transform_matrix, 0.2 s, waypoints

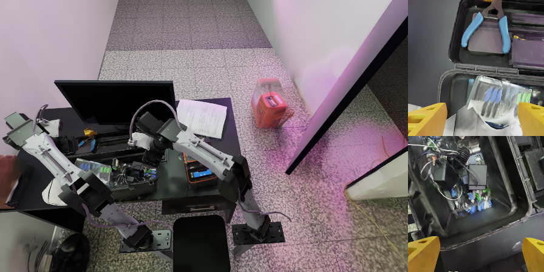R 279 185 221, 16 47 -87, 98 -21 6, 69. L 303 512 260, 39 14 -91, 24 -97 -5, 59. Camera -151 -8 973, 56 -2 -83, -6 -100 -1
right matrix: 0.158 0.975 0.155 0.279 0.859 -0.214 0.466 0.185 0.487 0.060 -0.871 0.221; gripper: 0.069
left matrix: 0.890 0.240 0.388 0.303 0.201 -0.970 0.139 0.512 0.410 -0.046 -0.911 0.260; gripper: 0.059

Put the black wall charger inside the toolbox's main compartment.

right matrix: 0.155 0.975 0.158 0.278 0.854 -0.213 0.474 0.183 0.496 0.061 -0.866 0.227; gripper: 0.070
left gripper: 0.060
